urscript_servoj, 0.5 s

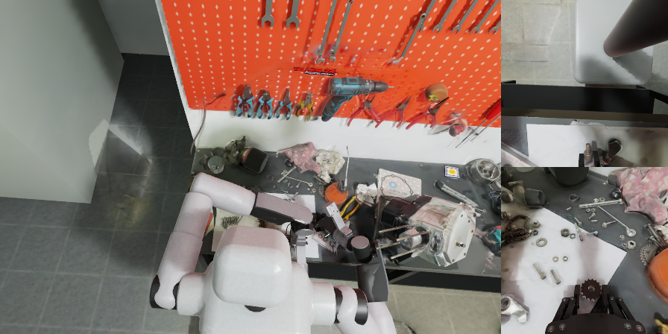R joints -31 35 15 -120 16 33 37, 373 -236 31, 63 47 -61, 59 -80 -1, 31. L joints -89 -8 109 -91 -3 11 -69, 250 -149 31, 0 -5 -100, -6 100 -5, 12. Camera -95 19 1207, 51 2 -86, 7 -100 1
servoj([-0.5370, 0.6076, 0.2702, -2.0961, 0.2753, 0.5762, 0.6524]) # right
rq_move(142) # right
servoj([-1.5509, -0.1358, 1.8949, -1.5851, -0.0550, 0.1956, -1.2030]) # left
rq_move(212) # left

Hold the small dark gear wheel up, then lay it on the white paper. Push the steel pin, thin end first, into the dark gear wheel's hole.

servoj([-0.4969, 0.6366, 0.2332, -2.0921, 0.3030, 0.5161, 0.7273]) # right
rq_move(255) # right
servoj([-1.6650, 0.0488, 1.9294, -1.7124, 0.0964, -0.0278, -1.0410]) # left
rq_move(255) # left
